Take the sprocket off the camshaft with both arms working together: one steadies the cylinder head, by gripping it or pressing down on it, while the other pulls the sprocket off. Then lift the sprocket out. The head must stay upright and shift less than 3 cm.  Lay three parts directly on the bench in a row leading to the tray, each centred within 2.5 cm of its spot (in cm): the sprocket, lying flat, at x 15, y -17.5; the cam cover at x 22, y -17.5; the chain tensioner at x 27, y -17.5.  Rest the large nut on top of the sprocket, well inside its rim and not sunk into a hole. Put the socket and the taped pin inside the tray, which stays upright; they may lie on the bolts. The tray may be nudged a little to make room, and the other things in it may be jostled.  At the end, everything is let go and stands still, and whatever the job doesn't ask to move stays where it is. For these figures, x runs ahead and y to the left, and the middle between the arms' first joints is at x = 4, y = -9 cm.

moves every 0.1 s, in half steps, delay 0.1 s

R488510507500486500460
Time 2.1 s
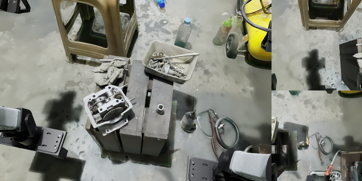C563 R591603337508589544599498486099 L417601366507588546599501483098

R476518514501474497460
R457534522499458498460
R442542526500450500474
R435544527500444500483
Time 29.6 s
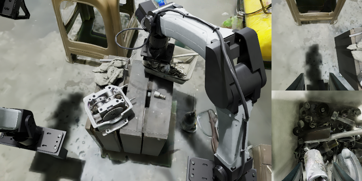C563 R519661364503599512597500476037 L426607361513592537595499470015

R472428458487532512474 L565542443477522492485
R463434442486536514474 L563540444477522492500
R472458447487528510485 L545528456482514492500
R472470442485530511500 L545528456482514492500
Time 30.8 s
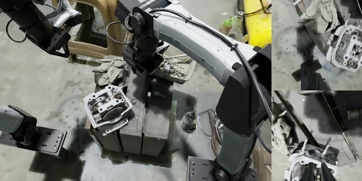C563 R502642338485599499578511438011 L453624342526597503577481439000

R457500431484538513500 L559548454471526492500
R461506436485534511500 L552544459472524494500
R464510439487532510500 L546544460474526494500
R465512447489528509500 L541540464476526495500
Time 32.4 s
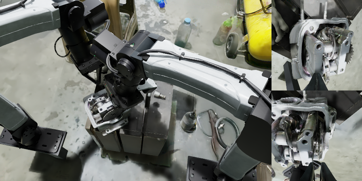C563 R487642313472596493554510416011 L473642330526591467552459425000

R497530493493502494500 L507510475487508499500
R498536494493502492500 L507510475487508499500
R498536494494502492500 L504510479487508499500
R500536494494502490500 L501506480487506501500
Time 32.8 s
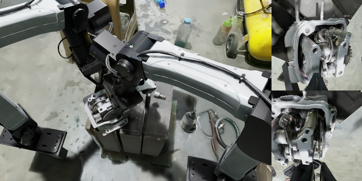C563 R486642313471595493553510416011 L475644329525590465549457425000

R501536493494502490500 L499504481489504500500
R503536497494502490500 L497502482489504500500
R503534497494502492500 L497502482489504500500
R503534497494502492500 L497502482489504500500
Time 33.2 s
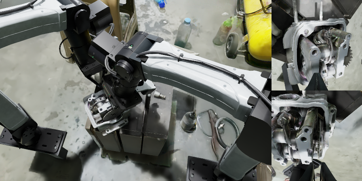C563 R486643312471596493553509416011 L475644329525590464548456424000

R503530497494502492500 L495502483490502502500
R501520497496500495500 L494502485493502503500
R502506499 L495500489
L497500493
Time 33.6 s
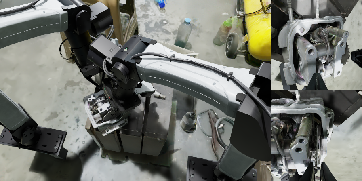C563 R486647312475596490553505415011 L475644327525589461547453425000

hold
hold
hold
hold
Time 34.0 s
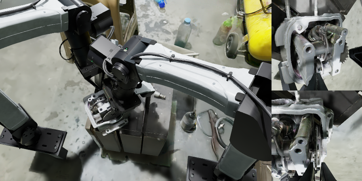C563 R486647312475596490553505415011 L474644327524588460547453426000

R498502501 L499510503
R498504501499500498500 L500520504502498499500
R496510500 L500528504
R496516500498500494500 L503530507
R496514500 L506520510505498496500
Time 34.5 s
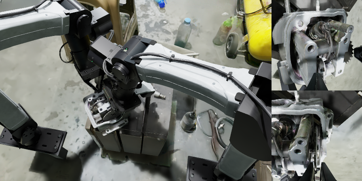C563 R486647312475596490553505415011 L473647325523588458548452426000

R495518498496498495500 L507516512507498495500
R491514499 L508516514507498495500
R491510499 L507518512505498496500
R491512499498498496500 L505524513506500498500
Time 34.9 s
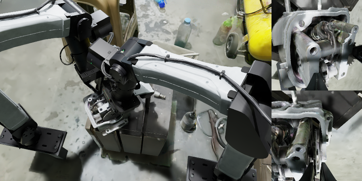C563 R486650312477597489553503415011 L473648325523588458548452427000

R490514497 L505530513506500498500
R492514497 L505530513506500500500
R491510499498498496500 L503534512506500500500
R492508501 L500538511507502501500
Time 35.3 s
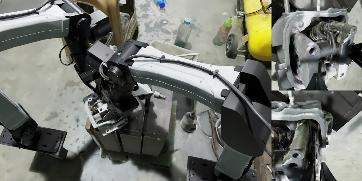C563 R486652311479597487554501416011 L473648325525587457548450428000

R492506501 L500538511507502501500
R492502501 L500538511506502504500
R492498501 L501538513507502506500
R492498501 L501538513507502506500
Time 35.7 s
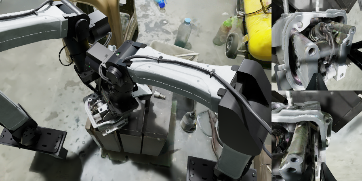C563 R486653311480597487554499416011 L473648325527586457548450428000

R493498503 L501538513507502506500
R493498503 L501538513507502506500
R493498503 L501538513507502506500
R494498502 L501538513507502506500
R496498502 L501538513507502506500
R497498503 L501538513507502506500
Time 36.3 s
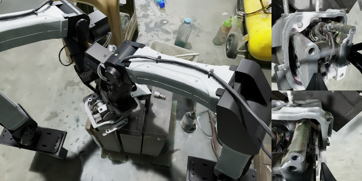C563 R485653311480597487554500416010 L473648325527586457548450428000

L501538513507502506500
L501538513507502506500
L501538513507502506500
L499538513507502506500
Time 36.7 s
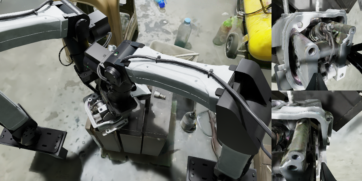C563 R485653311480597486554499416010 L473648325527586457548450428000

L501538513507502506500
R498500501500500500490 L501538513507502506500
R500500500500500500490 L501538513507502506500
L499538513507502506500
L501538513507502506500
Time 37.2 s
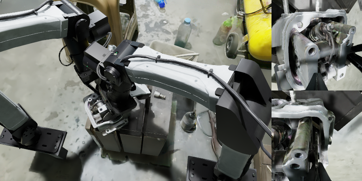C563 R484653311480597487554500416003 L473648325527586457548450428000

L501538513507502506500
R500500500 L501538513507502506500
L499538513507502506500
R509500485 L501538513507502506500
R518500471 L501538513507502506500
R522500465 L501538513507502506500
R526500459 L501538513507502506500
R529500456 L499538513507502506500
R530498457 L501538513507502506500
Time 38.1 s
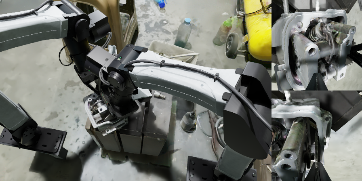C563 R485653309478597490554503416003 L473648325527586457548450428000

R532496457494498496499 L500538511507502506500
R535496453491498495498 L501538513507502506500
R539496447488498492498 L499538513507502506500
R542496444487498490498 L501538513507502506500
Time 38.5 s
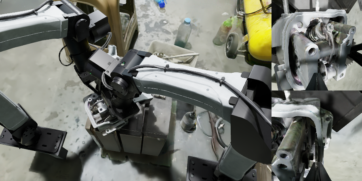C563 R485653309476597493554507416003 L473648325527586457548450428000

R543496441487498488499 L501538513507502506500
R543496441485498489499 L501538513507502506500
R544496443482498488498 L501538513507502506500
R544496443482498488498 L499538513507502506500
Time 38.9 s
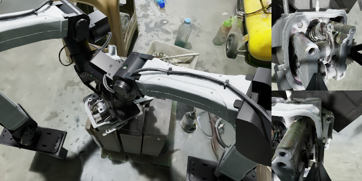C563 R486653309474597496554510416003 L473648325527586457548450428000

R544496443479498487498 L501538513507502506500
R544496443479498487499 L501538513507502506500
R544496443479498485499 L499538513507502506500
R544500445479496485499 L499538513507502506500
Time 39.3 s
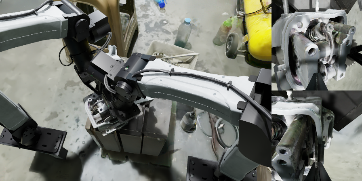C563 R486653309473596496553512416003 L474648325527586457547449428000

R543500446481496484499 L499538513507502506500
R543504448481496484498 L497538514507502508500
R542504448480496482498 L497538514507502508500
R542504448480496482499 L497538514507502508500
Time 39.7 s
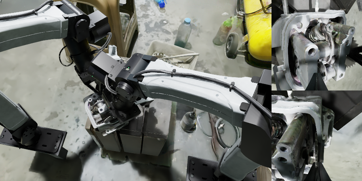C563 R486652308472596496553512416003 L474648324528586457547449428000

R542504448480496482498 L497538514507502508500
R542504448480496482499 L497538514507502508500
R534504462477496481499 L497538514507502508500
R528502478476496479498 L497538514507502508500
R521494489476496479499 L497538514507502508500
R517490499476496479499 L497538514507502508500
R510474504483496485498 L497538514507502508500
